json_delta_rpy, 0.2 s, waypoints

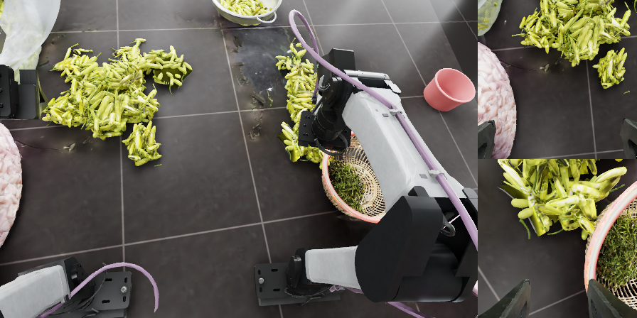R 284 -276 153, 14 -19 -97, -24 -96 15, 41. L 274 281 305, 44 1 -90, 3 -100 0, 90. Camera -4 -5 719, 40 -14 -91, -6 -99 13

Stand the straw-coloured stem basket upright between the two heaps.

{"right": {"position": {"x": -33.4, "y": -18.3, "z": -7.3}, "rotation": {"roll": -4.0, "pitch": 12.1, "yaw": 1.0}, "grip": 0.54}, "left": {"position": {"x": 0.0, "y": 0.0, "z": 0.1}}}
